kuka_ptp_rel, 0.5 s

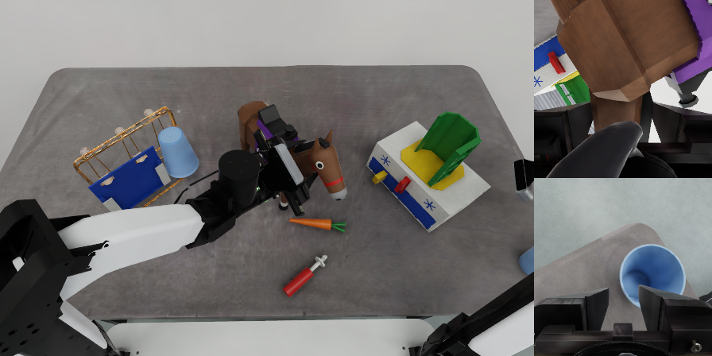R joints -38 111 95 -76 30 -98, 229 -587 135, -34 -36 -87, -85 51 12, 32. L joints -46 98 52 36 6 33, 344 -77 196, 60 -78 -19, 74 46 49, 63. Camera -5 8 695, 52 -1 -85, -1 -100 0

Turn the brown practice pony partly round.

R: GRIP(31.8)
L: PTP_REL {A1 14.22, A2 0.88, A3 3.30, A4 -7.29, A5 38.81, A6 7.10}
L: GRIP(21.3)
